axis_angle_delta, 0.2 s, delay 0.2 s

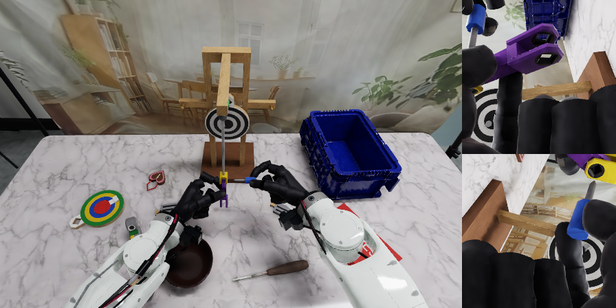R 471 -71 203, 13 97 21, -87 1 49, 12, tips -9 -148 192, 0 -158 183, -30 -138 94, -13 -137 83, 2 -129 80. L 455 4 177, 12 -93 34, 88 -6 -46, 12, tips -26 157 181, -17 164 176, -29 139 86, -18 136 76, 1 131 70. Camera 84 -15 708, 68 0 -73, 0 -100 0

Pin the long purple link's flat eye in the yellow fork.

right position: 0.0 0.0 0.0; gripper: 0.0; thumb: -0.1 0.0 0.0; index: 0.0 0.0 0.0
left position: 0.0 0.2 -0.1; rotation: 0.21 0.76 0.61 0.3; gripper: 0.0; thumb: -0.1 0.0 0.0; index: 0.0 0.1 0.1
